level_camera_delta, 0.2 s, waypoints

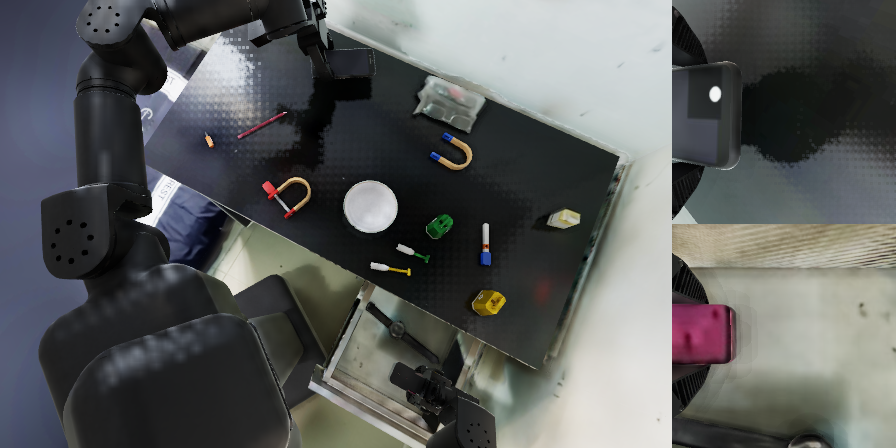R 215 1004 -222, -13 99 -8, 45 13 89, 46. L -12 761 576, 35 94 2, -7 0 100, 78. Camera 808, 0 98 21, 100 0 0

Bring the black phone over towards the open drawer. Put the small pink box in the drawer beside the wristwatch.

R500508502500500500455 L499500500500501500460
